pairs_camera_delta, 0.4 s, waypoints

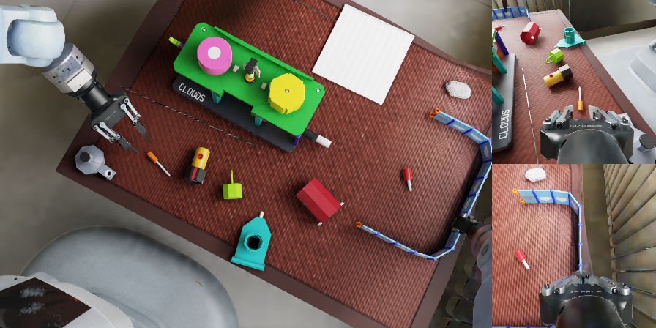R 436 110 1079, 14 -13 98, 89 45 -7, 3. L -212 -38 1095, 49 61 62, -73 68 -9, 32. Camera 1118, 0 -15 -99

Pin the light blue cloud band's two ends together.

R: position x=+0 y=-1 z=-14 rotation rx=-0.1 ry=+0.1 rz=+0.0 grip=-3 | L: position x=+0 y=+0 z=+0 grip=-1
